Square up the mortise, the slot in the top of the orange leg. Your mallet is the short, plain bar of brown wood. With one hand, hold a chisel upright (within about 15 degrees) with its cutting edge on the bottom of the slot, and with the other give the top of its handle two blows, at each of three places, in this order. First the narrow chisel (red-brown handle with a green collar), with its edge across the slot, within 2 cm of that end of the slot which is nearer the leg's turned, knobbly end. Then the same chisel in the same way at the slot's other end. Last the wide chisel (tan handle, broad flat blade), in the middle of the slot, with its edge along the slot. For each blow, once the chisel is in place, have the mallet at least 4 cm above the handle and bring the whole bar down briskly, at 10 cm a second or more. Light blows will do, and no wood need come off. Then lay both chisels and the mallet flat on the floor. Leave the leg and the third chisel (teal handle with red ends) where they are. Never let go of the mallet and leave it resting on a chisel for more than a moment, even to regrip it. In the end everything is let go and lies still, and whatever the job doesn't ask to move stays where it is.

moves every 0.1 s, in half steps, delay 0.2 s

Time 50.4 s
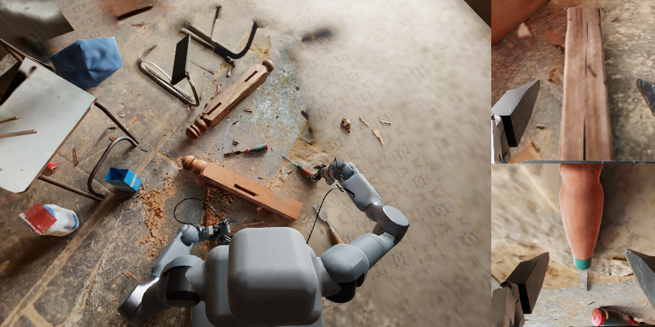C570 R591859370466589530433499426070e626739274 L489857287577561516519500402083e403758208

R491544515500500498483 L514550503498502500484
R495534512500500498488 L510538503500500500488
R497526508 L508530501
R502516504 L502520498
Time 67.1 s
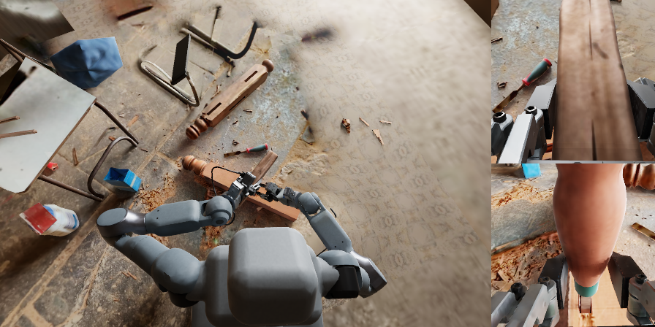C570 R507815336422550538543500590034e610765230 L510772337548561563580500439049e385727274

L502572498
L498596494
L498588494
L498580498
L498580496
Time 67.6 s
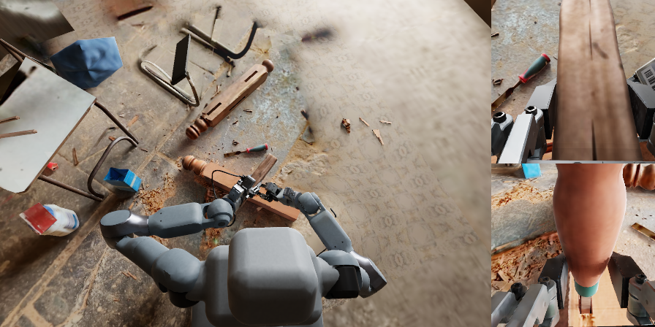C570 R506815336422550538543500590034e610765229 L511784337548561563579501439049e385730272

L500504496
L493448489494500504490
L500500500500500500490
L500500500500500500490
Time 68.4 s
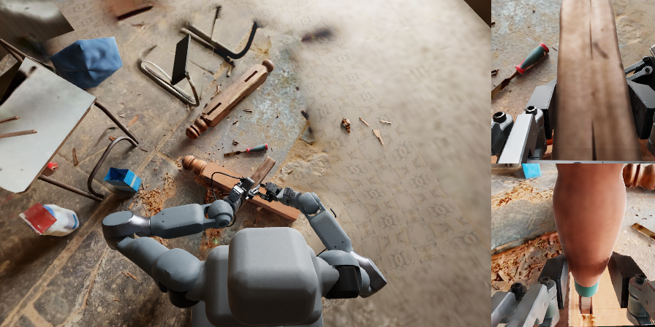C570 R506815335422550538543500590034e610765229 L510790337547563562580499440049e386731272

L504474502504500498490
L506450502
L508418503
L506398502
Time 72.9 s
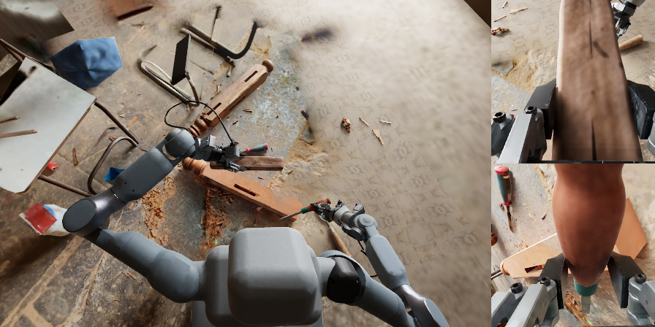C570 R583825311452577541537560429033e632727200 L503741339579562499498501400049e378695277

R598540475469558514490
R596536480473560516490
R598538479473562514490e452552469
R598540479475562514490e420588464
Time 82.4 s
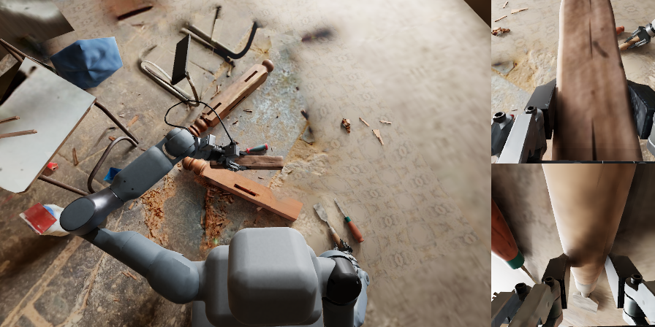C570 R623869275505579561416536460030e574751175 L502740339579561499499500400049e379692277

R483414543503484488490 L507502511500498500490
R476402560503476482490 L509502513
R462396582505470478490e543464483 L509502515500496500490
R454398593506466474490e561466490 L509500515
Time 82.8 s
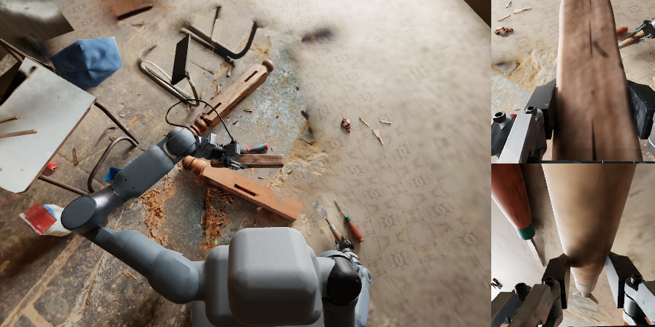C570 R621856279505579561421541454030e575747171 L503740341579561501500501400049e379692278

R443404596506460472490 L509500513500496498490
R439408598506460472490 L509500515
R435416600504460470490 L507502515498498500490e507488513
R429418603506456468490e576506539 L509500515e507486513
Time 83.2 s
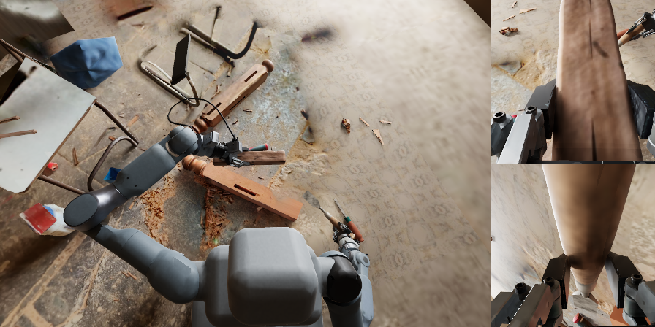C570 R613838296505577563444555438030e585742170 L505741344579561503503501400049e380692280

R421420605508454468490e579510549 L507500515500496500490
R417424599506456466490 L507500513
R409424594506456466490 L506502506
R404420590508456466490 L506502504
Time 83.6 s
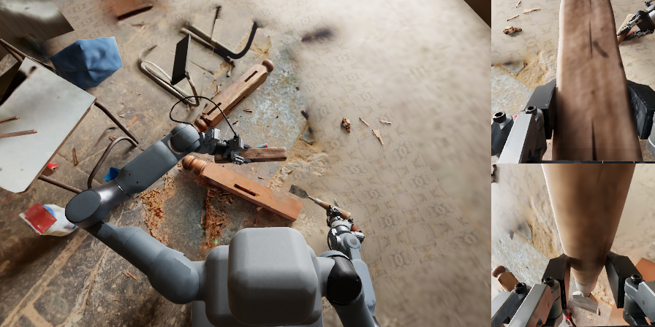C570 R600824314504575566480565427030e599743178 L506741347579561504505501400049e382691282

R398422581508456466490
R395424577508456466490
R387426568508456464490 Le500486500
R383428562508456464490 Le500484500
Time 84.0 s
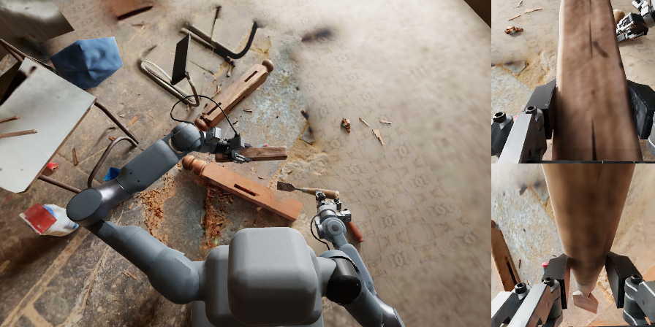C570 R582810330502573568521566428030e613748195 L507741348579561504505501400049e382690283

R374434554508456464490
R372436551508456464490
R365442541508458464490
R365442537510458465490e432566610
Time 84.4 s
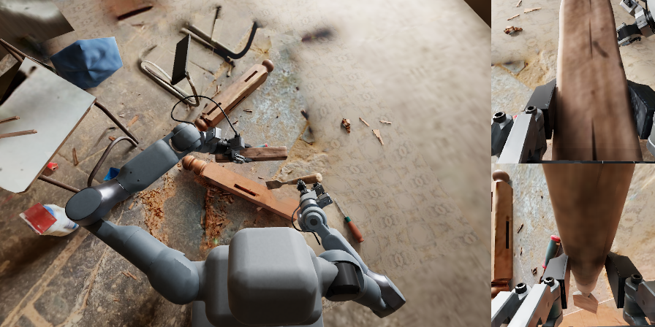C570 R561799340501570571559557443030e617756218 L507741348579561504505500400049e382689283

R362452529508460466490e417562599
R366460525508462464490
R362466521508462464490
R362470519507462462490e390538579
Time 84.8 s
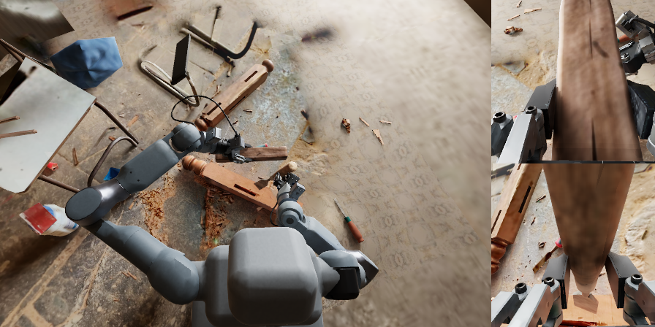C570 R535790346499567574586539466030e604769239 L507741348579561504505500400049e382688283

R377480510506466466490e398530555 Le500486498
R396492501506474474490 Le500486498
R432506495505482480490
R455510491503488486490
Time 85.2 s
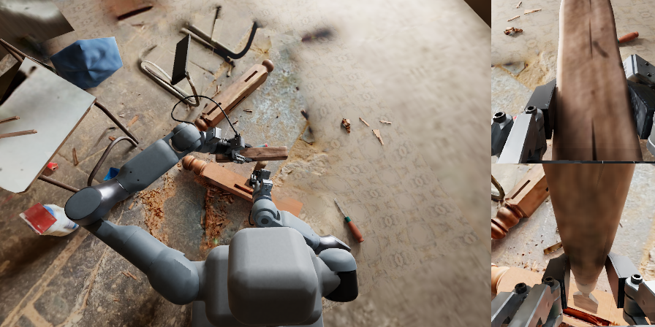C570 R509785348496565576598517490030e586776253 L507741348579561504505500400049e382688283

R481512491503494492490
R492506493
R502504498
hold
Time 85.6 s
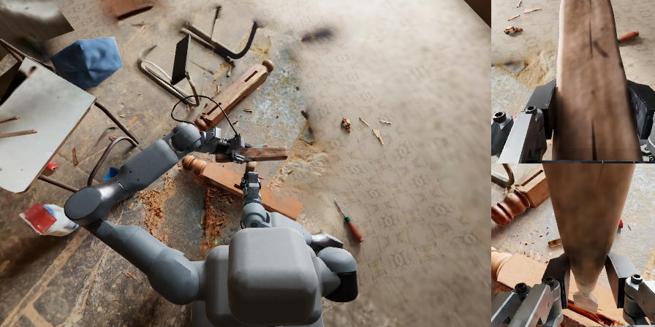C570 R501787346496563577600509498030e581776256 L507741348579561504505500400049e382687283

R500496502
R500496502
R500496502
R500496504
R500496504
R500496502
R500496502
R500496502
R500496502
R500496502
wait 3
R498500500 L500504500
R498502496 L500510498
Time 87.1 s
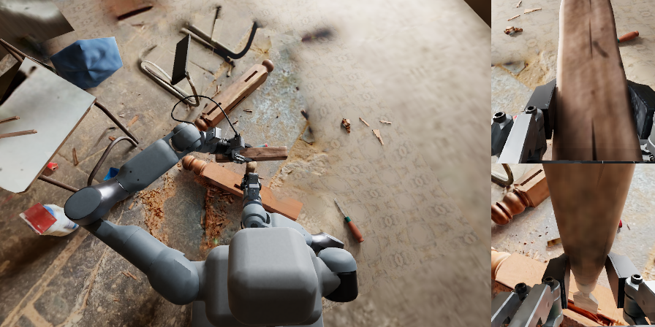C570 R502788346496563577600508498030e581776256 L507741348579561504505500400049e382687283

R498508494500498502490 L500522498
R499514490 L500532496500498502490
R503524492 L498534494
R500532496 L501534490
R502546498 L498534494
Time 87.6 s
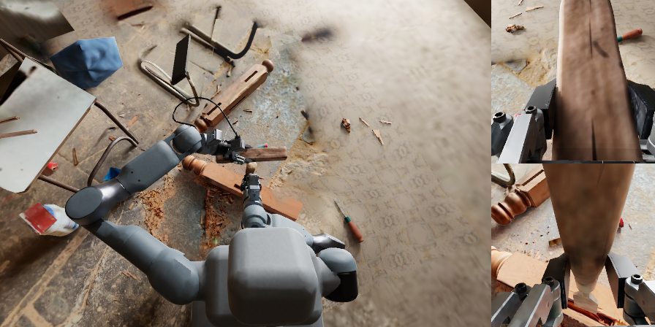C570 R501789345495563578600510499030e583776255 L507745349579561505506501400049e382688283

R502554498e508502468 L498534494
R502558496e504504464 L500534494
R504560494 L500534494
R504544498 L500534494498498500490
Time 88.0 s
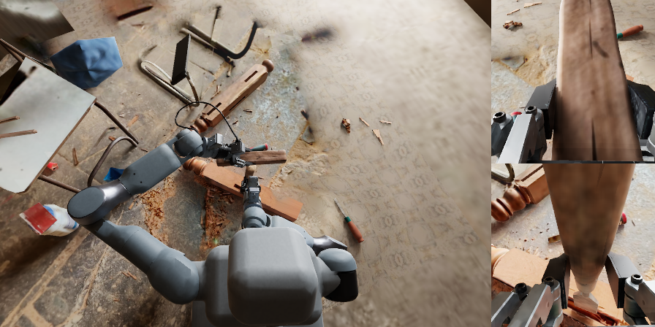C570 R501797345494562578600510499030e585776252 L507751348579561506506501400049e382690283

R504534498 L500532494
R502522498e499502480 L501526492
R504518496e498504478 L500520494
R502512496 L502512496e498514498
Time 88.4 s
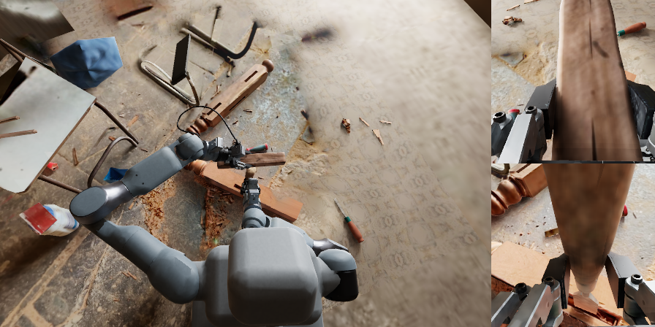C570 R501804345495563578600510499030e585776249 L507757347579561506507501400049e382692283

R502510496 L500506496e498512498
R500510496
R500510496
R500510496
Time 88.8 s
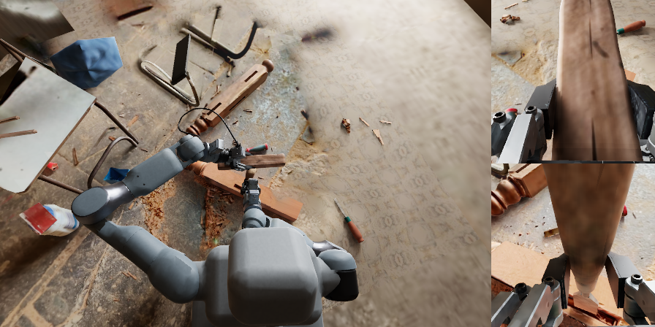C570 R501804345495562578600510499030e585777247 L507759347579561506507501400049e382694284

R502510496
R502510496
R502510496
R500510496
R500510496
R502508496
R502508496 L500530504
R500508496 L500558506
R500508496 L500578504
R502508496 L500576502
R502508496 L500576502
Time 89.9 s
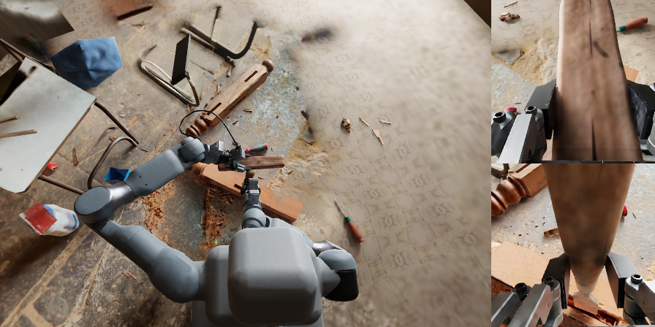C570 R501804345495562578600510499030e585777247 L507765347579561506507501400049e383696284

R500508496 L498576502e510542507
R500508496e499502486 L498500500e496520494
R500508494e499502486 L492444495
R500508494 L494408496
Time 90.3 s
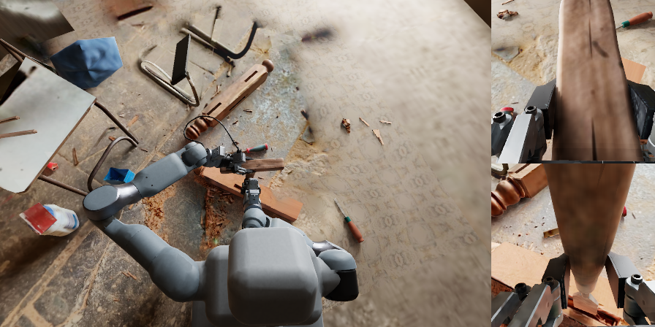C570 R501804346495562578600510499030e585777247 L508775348580560506507502400049e384701286

R500508494 L508382505
R500508494 L506460502
R500508494 L504536502e502530500
R498508494 L498582496e506544504
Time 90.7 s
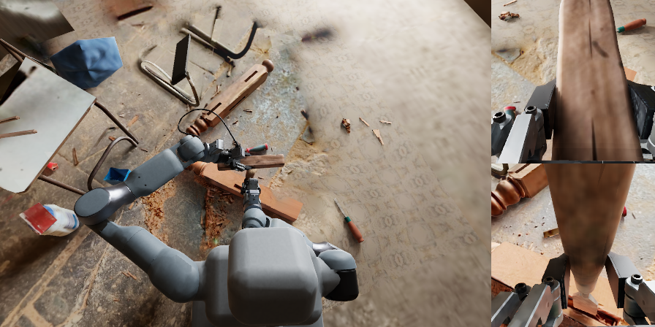C570 R502804346495562578600510499030e584777246 L507760348579561506507501400049e383698283

R498508494 L500578498
R500508494 L502570504
R500508494 L500576502
R498508494 L500500500
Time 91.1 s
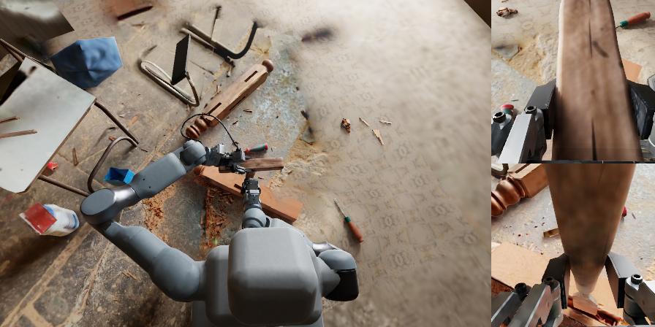C570 R502804346495562578600510499030e584777246 L507773348579561506507501400049e383703284

R498508494 L492444495
R498508494 L494406496e485484483
R498508494 L506384504e489486487
R498508494 L506430502
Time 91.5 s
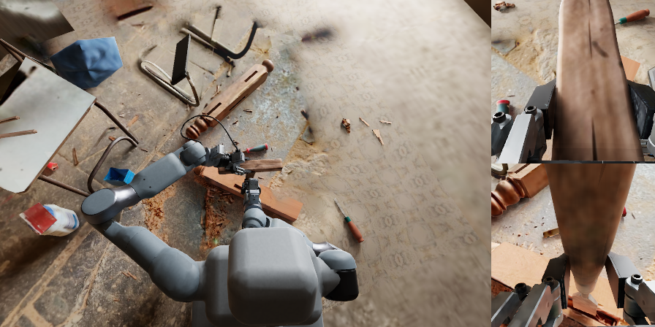C570 R502804346495562578600510499030e584777246 L507770347578562505507499400049e383703284

R498508494 L504476500
R498508494
R498508494
R498508494
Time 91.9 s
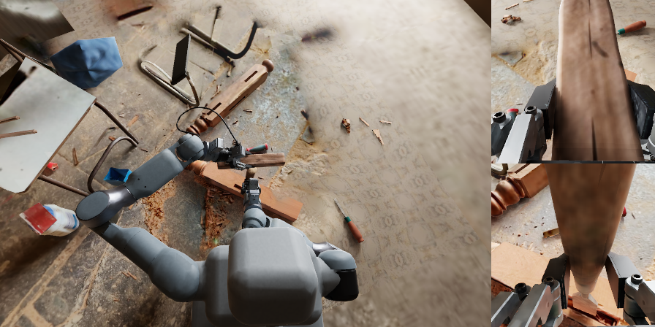C570 R502804346495562578600510499030e584777246 L507758348579561506507501400049e382701282

R498508494
R498508494
R498508494
R498508494
R498498496 L486496501
R498488496 L472492502
R500464500 L435486508
R502438506 L407480512
R505416514503502508490 L379474518
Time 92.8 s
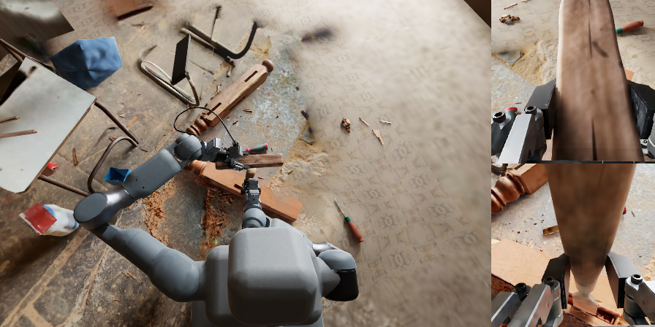C570 R502804344495564577600508499030e583777246 L504757347579561505506500400049e380701280

R513408519503504510490 L367468517
R535428522501514520490 L379484510e474502438
R548448525498520530490 L398502503e480508444
R576486527491528539490e536492472 L441542476
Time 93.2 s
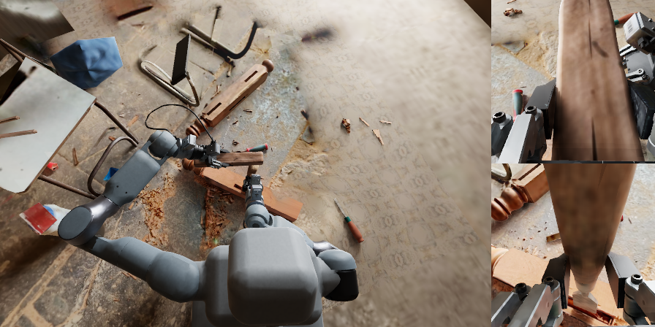C570 R504791346494564576599513497030e582778246 L481752348579561505506500400049e375698268

R592506530489534547490e545490455 L473572462500496500490
R606526533489538547490 L504600440498496500490
R606538531487540549490 L521614427
R608552529485540547490 L527618422496498500490
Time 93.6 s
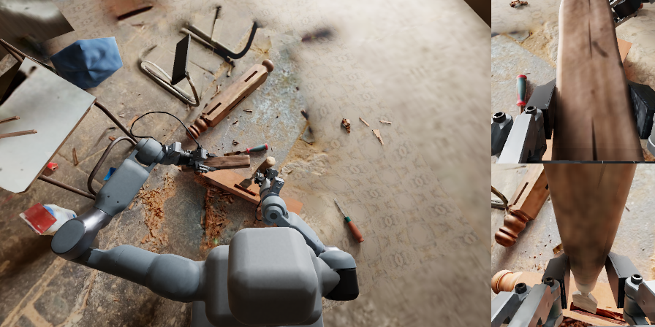C570 R517790351488567573588541476030e587776240 L470761344579561508509502400049e372699259

R612560532485542547490 L529618422
R610570532483542545490 L527618424496498500490e499530484
R610576532481542543490 L527618424e503536488
R604584529481540541490 L529616424496498500490
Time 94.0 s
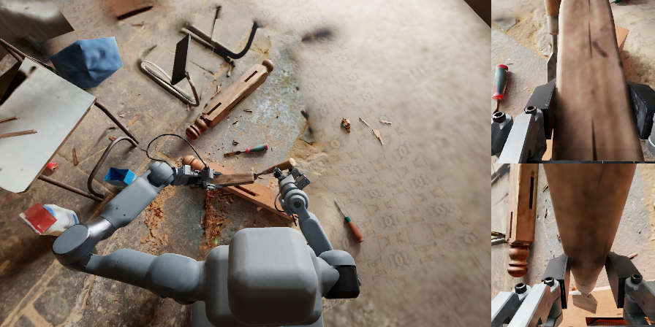C570 R536802356482571568558564449030e590775228 L475784331579561510511502401049e371703254

R600590529481540539490 L531614426
R594598526481538537490e497502508 L531616422496498500490
R590600526484536535490e505502518 L529618422
R592602526482536533490 L525620422496496500490
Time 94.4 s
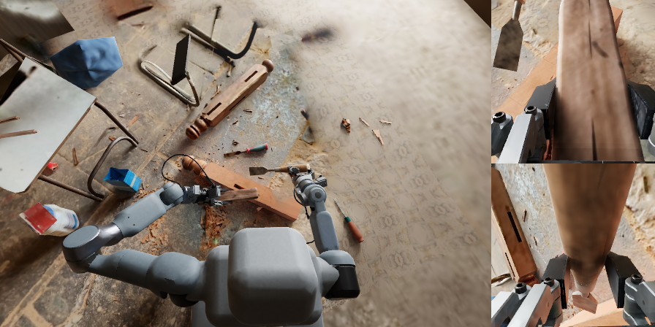C570 R555820361478574563521567429030e586776225 L481807318578561512513502401049e372710254

R586604526480536533490 L523620423e520566499
R582602528482536533490 L523620421498498500490e524572496
R580600528482534531490e506502557 L525618426
R565598522484528523490e514498557 L523618429496498500490
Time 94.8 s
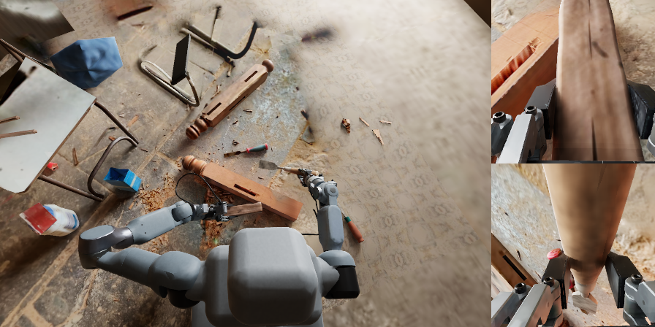C570 R571841365474577559486557419030e585777231 L487830305578561513515502401049e376721256

R555596518487522517490 L521620429496498502490
R529582512493512512490 L512614443
R517568509498506506490 L509606453498498500490e541572485
R504542506 L500586474e535560482
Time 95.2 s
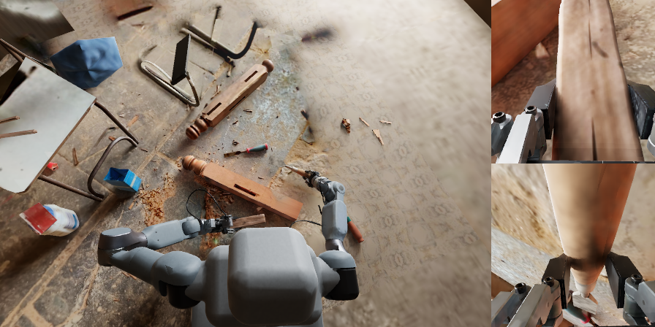C570 R583861368472578556463545419030e586777240 L492852293578561515518501402049e382735257

R500524506 L495570486
R497506508500500500518 L496544496
R500500506500500500518e516496503 L498526494
R500496502500500500515e518494497 L499510492500502500527
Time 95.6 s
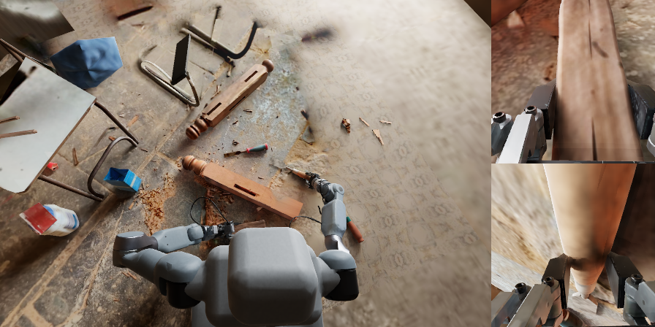C570 R584869369471578556461543419030e585777245 L493868289578561515519501402049e389746256

R502494498500500498505 L499506492500502502527
R500480494 L499498492498502502524
R505468490 L499490490498502502508
R511444485500500500525 L495468492
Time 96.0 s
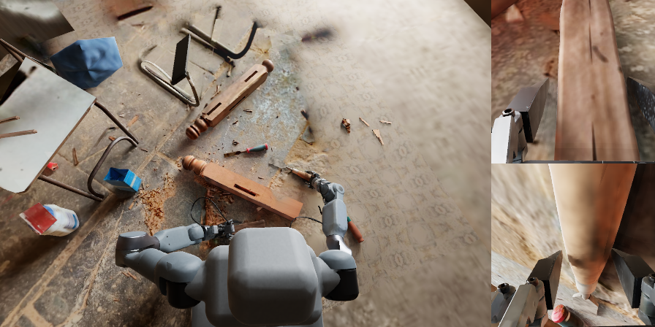C570 R584868369472578556460543419046e588776244 L494869289578561515519501402071e390747256

R515428481500500500525 L493452489
R513408485502500498517 L491428491
R513398485502500498505 L487414489
R509400489 L483416489e458442467
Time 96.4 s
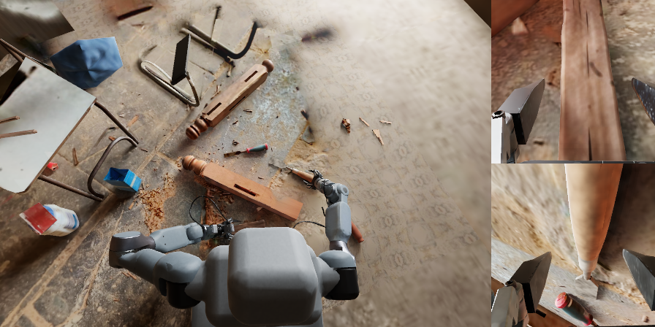C570 R586858364472579555460542419068e590776237 L493861289578561515518501402075e386742255

R509408491 L483424485e464448465
R505434492 L487448485
R504456498 L491468485
R502480498 L495488488
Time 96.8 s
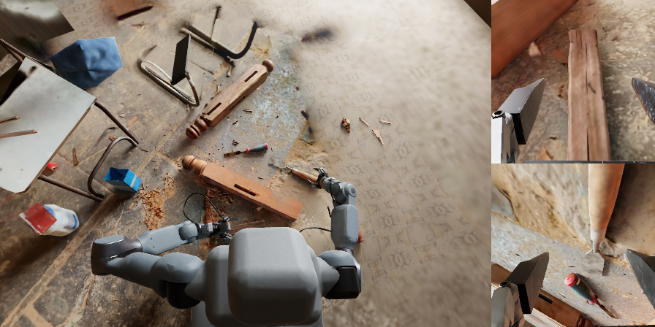C570 R588840361472579555460543419070e593774231 L489845289578561515519501402075e378731250

R502490500 L495500492
L495506492
L495506492
L495506492
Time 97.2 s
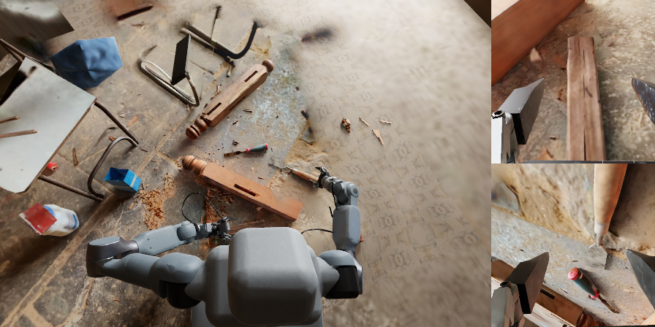C570 R588836361472578556461543419070e594774230 L489842288578561515518501402075e377728249

L496504494
L498504494
L498504496
L498504496
L498504496
L498504496
L498504496
L498502496
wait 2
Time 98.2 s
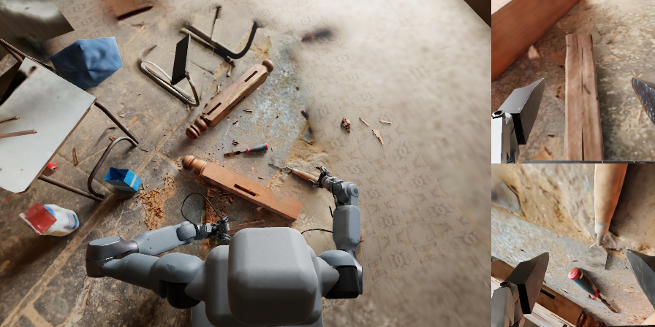C570 R588836361472578556461543419070e594774230 L488842288578561515518501402075e377728249

hold
hold
hold
hold
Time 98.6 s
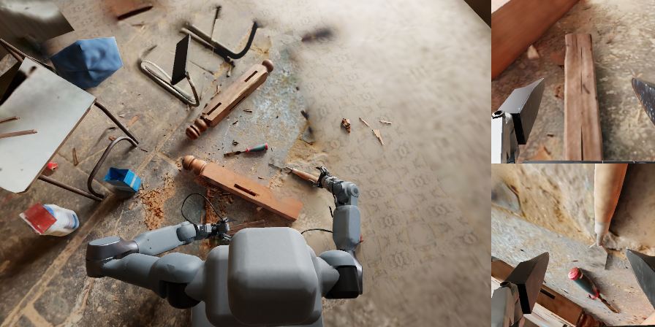C570 R588836361472578556461543419070e594774230 L488842287578561515518501402075e377728249

hold
hold
hold
hold
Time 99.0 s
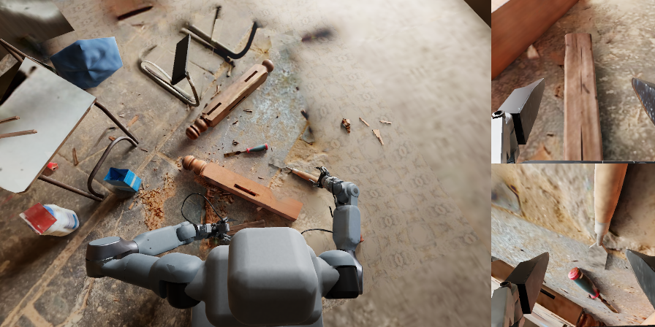C570 R588836361472578556461543419070e594774230 L488842287578561515518501402075e377728249

hold
hold
hold
hold
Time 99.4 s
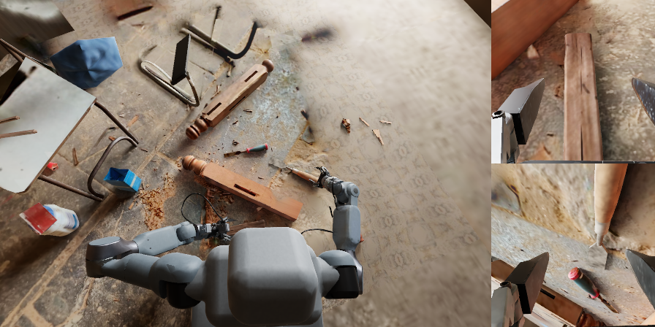C570 R588836361472578556461543419070e594774230 L488842287578561515518501402075e377728249

done
